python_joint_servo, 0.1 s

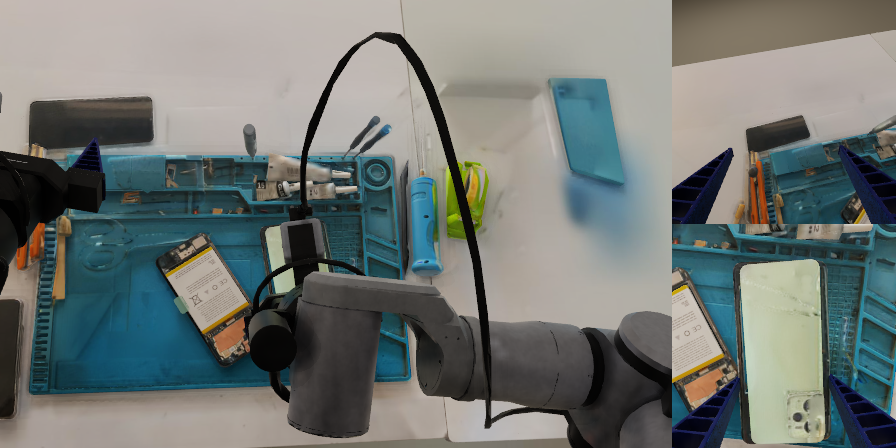R joints -48 -32 65 -118 -30 94 -14, 298 -48 49, 34 5 -94, 14 -99 0, 83. L joints -9 10 7 -138 15 84 93, 442 223 220, 81 -12 -57, -16 -99 -3, 103. Camera 166 -2 861, 28 -10 -96, -2 -100 10
right.servo_j([-0.831, -0.556, 1.131, -2.062, -0.520, 1.641, -0.247])
right.gripper.move(0.083)
left.servo_j([-0.153, 0.168, 0.128, -2.412, 0.255, 1.465, 1.629])
left.gripper.move(0.103)

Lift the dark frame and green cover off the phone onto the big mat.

right.servo_j([-0.792, -0.584, 1.131, -2.060, -0.490, 1.621, -0.214])
right.gripper.move(0.072)
